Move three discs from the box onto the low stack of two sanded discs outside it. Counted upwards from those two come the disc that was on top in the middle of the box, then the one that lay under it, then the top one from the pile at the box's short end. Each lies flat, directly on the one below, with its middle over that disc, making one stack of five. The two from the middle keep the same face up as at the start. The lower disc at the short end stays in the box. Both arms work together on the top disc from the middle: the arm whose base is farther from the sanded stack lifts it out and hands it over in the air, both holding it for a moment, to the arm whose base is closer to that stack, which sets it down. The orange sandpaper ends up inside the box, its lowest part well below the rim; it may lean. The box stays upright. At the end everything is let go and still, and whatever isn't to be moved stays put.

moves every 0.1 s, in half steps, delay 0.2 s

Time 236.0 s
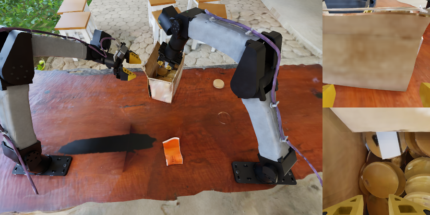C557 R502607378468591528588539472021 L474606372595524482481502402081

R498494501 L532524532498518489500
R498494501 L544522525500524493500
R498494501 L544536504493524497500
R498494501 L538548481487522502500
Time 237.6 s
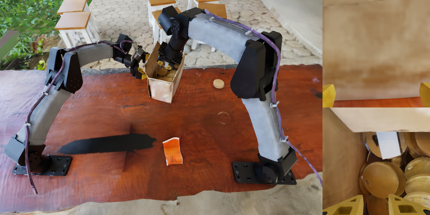C557 R502607378468591528588539472021 L488617383592520467466505406081

L505520479487506499500
L504522478486506500500
L504522478487506499500
L503520483490504500500
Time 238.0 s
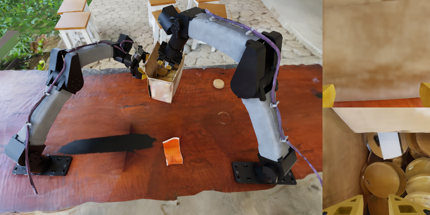C557 R502606378468590528588539472021 L488617383592519466465504406081

L502508492
hold
hold
hold
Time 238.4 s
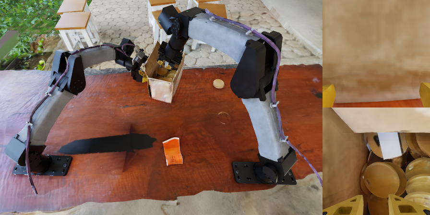C557 R502606378468590528588540472021 L488620380591517463463499407081

L498498504
L498494504
L499494506
L499494506
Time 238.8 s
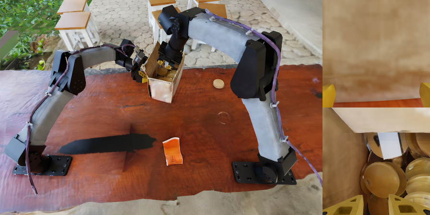C557 R502606378468590528588540472021 L488620380591517463463498407081

L501494504
L501494504
L501494504
L499494503
L499494503
L499494503
L499494503
L499494503
L501494502
L501494502
L504496499
L509496499
L512496496
L513496494500502500500
L516490491
L519486489
R503500498 L519490489
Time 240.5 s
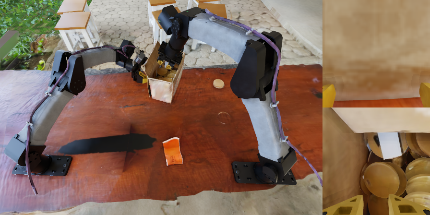C557 R502606378468590528588540472021 L489621380591517463463498407081

R505500497 L518490490
R508500497 L515492490499502498500
R508502494 L515492490
R512506492 L515488490
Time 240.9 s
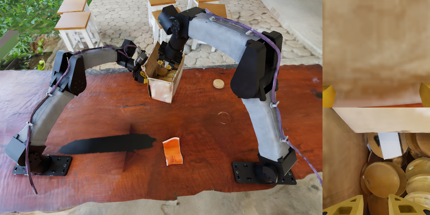C557 R502606378468590529587540472021 L491621379591517462462498407081

R513510494 L516482489
R513512494 L518478487
R514512495 L520476486503504498500
R515512494 L521474485503506498500
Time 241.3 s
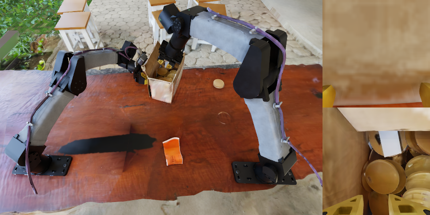C557 R502605377468590529587540472021 L491623379591516463463497407081

R517512496 L525472483505506497500
R515510497 L523474484505506497500
R514510500 L519482482
R512510499 L517484483
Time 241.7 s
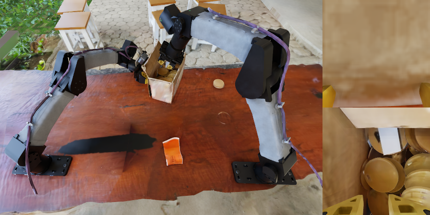C557 R503605377468590529587540472021 L492622380591516463462498407081

R512512499 L517482483
R511512498 L517484483
R511512498 L517484483
R509510499 L516484484
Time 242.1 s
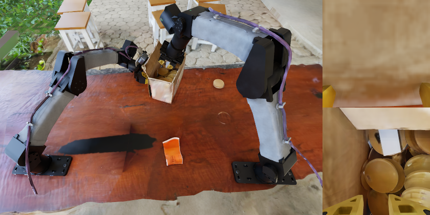C557 R503605377468590529587540472021 L492622379591516462462498407081

R504506499 L511484488
L505484494
L498484501
L495486503
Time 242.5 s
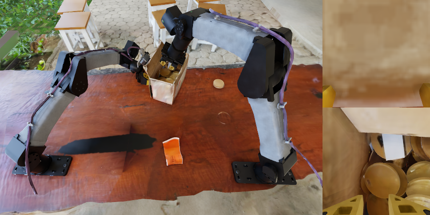C557 R505606377469591529588539472021 L494622377590516460460498408081

L495490503
L496492505
L495500503
L495506503
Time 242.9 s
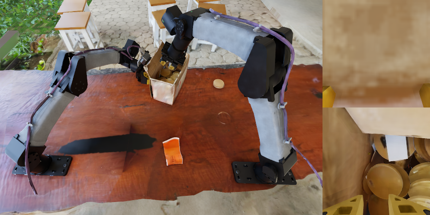C557 R505606377468590529588539472021 L495620377590516460460499408081

L495508503
L495508503
L495508503
L495506503
L495506503
L497506502
L498506501
L500506500
L500506500
L500506500
R503508501499506488500 L500506500
R508516502500510478500 L500506500
R509516503500510478500 L500506500
R510536500496510473505 L500506500
R512564492490510468505 L500506500
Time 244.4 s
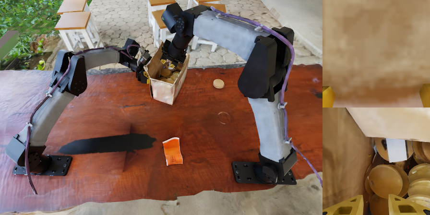C557 R505603378470590532588539472021 L495619377590516460460500408081

R512574489488510469500 L500506500
R514574488487508470500 L500506500
R515568490488508472500 L500506500
R513564494491508472500 L500506500
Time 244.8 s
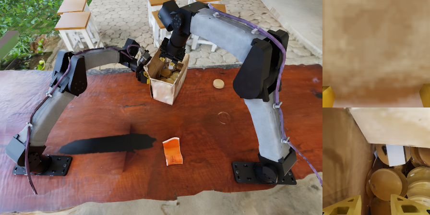C557 R506603379477591535589534471026 L495619377590516460460500408081

R512566492491506472500 L500506500
R510564490490506475500 L500504500
R508558490490504478500 L500506500
R509552492490504482500 L500506500
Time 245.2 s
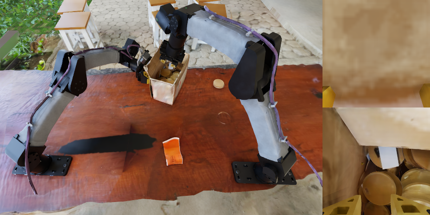C557 R507605379483592535591528469026 L495619377590516460460500408081

R506550491491504484500 L500504500
R506550491490504485500 L500504500
R506550491490504485500 L500504500
R503546491491504487500 L500504500
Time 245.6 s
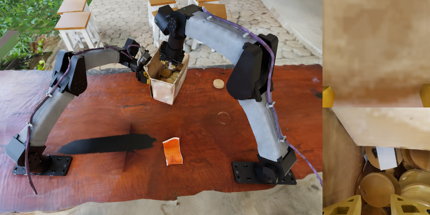C557 R507606379486593535591526469026 L495619377590516460460499408081

R506534491493502490500 L500504500
R504514495497502495500 L500504500
L500504500
L500504500
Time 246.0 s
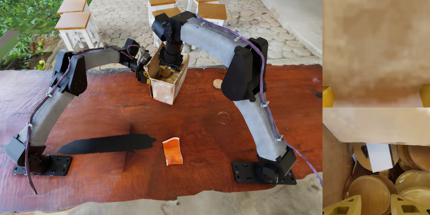C557 R507612378492595531592519467026 L495619377590516460460499408081

L500504500
L500504500
hold
hold
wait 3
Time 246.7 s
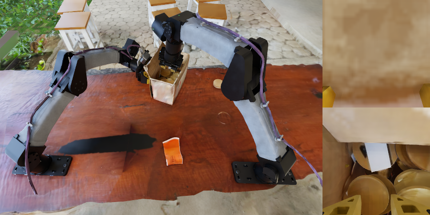C557 R507611378492595532592519466026 L495619377590516460460499408081

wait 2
R503504501
R503506498
R505508497
R505510497
R503506501
R501500504
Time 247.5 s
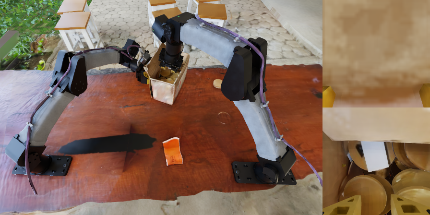C557 R508613377493595530592517466026 L495620377590516460460499408081

R499500506
R499498506505500504500
R498498504
R499498503
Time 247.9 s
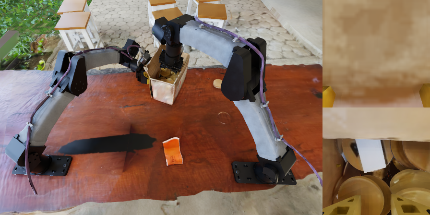C557 R508614377494595529592517466026 L495620377590516460460499408081

R501498502
R500498500
R498498501
hold
R497498502
R495498503
R493498505
R491498504
R492498503
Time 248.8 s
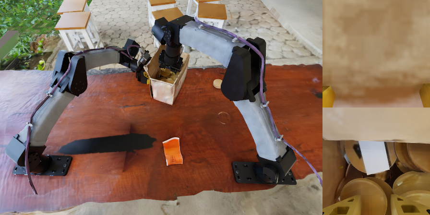C557 R508615377493595530592518466026 L495620377590516460460499408081

R494500502
R494500499
R494500499
R494500499
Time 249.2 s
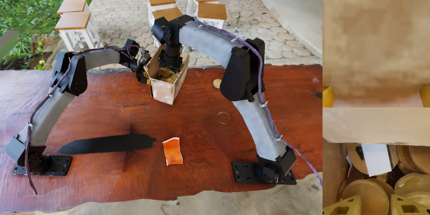C557 R507615378493595531592518466026 L495620377590516460460499408081

R494500499
R494500499
R494500499
R496500501
R496500501
R496500501
R496500501
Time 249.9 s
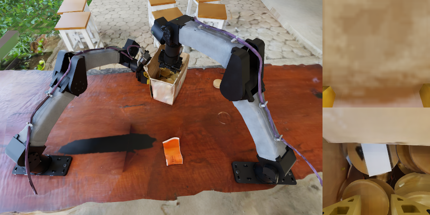C557 R507615378493595531592518466026 L495620377590516460460499408081

R496500501
R496500501
R496500501
R496500501
R496500501
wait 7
R496498501
R496496501
R494494502
R494492502
R492490503
R492488503499498503500
R492486503
R492484503502498506500
R493480500500498507500
R493478500500498510500
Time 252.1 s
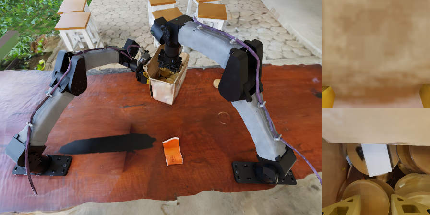C557 R507615378493595531592518466026 L494620377590516460460499408081

R492476503501498512500
R492472503500498514500
R492470503500498517500
R491466504501498519500
R489462505500496522500
R489460505500496524500
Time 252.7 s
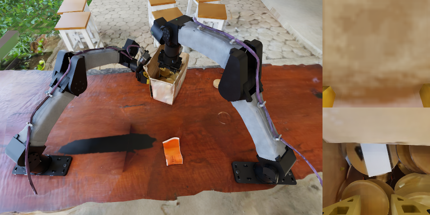C557 R507615378493595531592518466026 L494620377590516460460499408081

R488456504500496529500
R486454505502496530500
R485450506503496529500
R485448506503496529500
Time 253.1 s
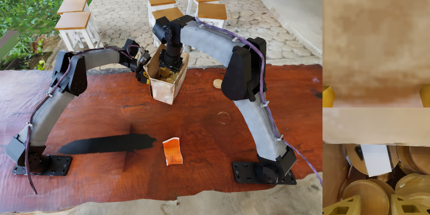C557 R507615378489595530591522465026 L494620377590516460460499408081

R483446507503496529500
R483444507504494531500
R480442506506494533500
R478440508506494533500
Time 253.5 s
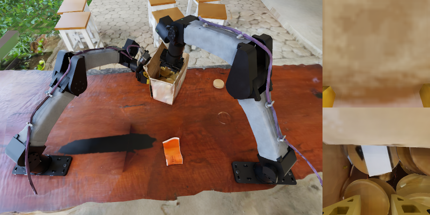C557 R507615378483594529590526465026 L494620377590516460460499408081

R478438508507494534500
R477434509508494533500
R477436509509494530500
R478438510508494526500
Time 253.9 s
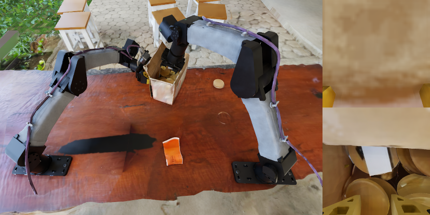C557 R507614378477593528588532465026 L494620377590516460460499408081

R478438510507494524500
R478438510509494523500
R478438510509494523500
R478440510509494523500
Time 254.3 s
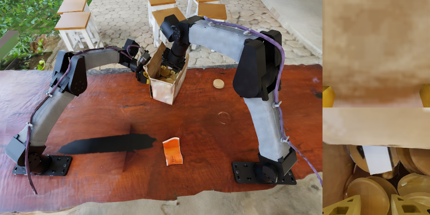C557 R507614378475593528587534465026 L494620377591516460460499408081

R480440509509496520500
R483446507510496518500
R487456506508498512500 L504500495
R492476506506498505500 L505500494
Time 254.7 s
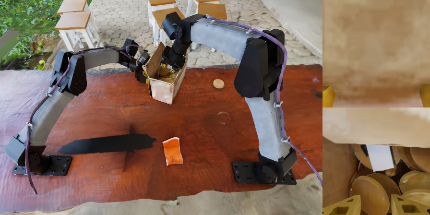C557 R505611378469591528586539466026 L493620378591516461461499408081

R507508500 L505500494
R522528492493504486500 L504500495
R525530490491504484500 L504500495
R525530490493504486500 L504500495
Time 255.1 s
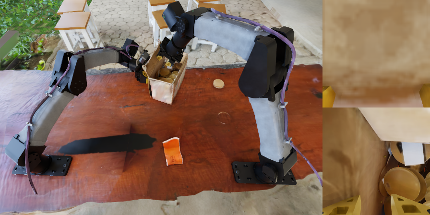C557 R501603380459585533581551471026 L493620378591516461461499408081

R522530490493504486500 L504500495
R520526491492504488500 L505500497
R516524491493502490500 L505500497
R511520495495502493500 L503500498
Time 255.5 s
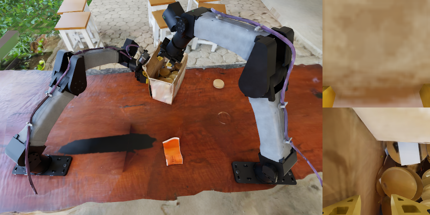C557 R502603380461586532582548470026 L494620378591516461461499408081

R506516498
R503514498
R502514499
R502514499
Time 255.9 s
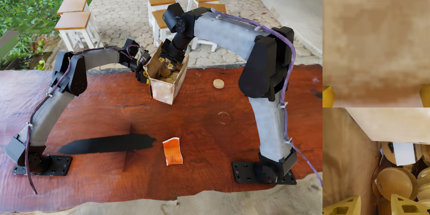C557 R503604379464588532583546469026 L494619377591516460460499408081

R500508500
R498506501
R498504501
R497502502
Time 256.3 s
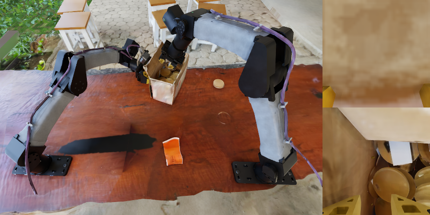C557 R504606379465588531584544468026 L494619377591516460460499408081

hold
R498498504
R497498502
R503504501500506493500
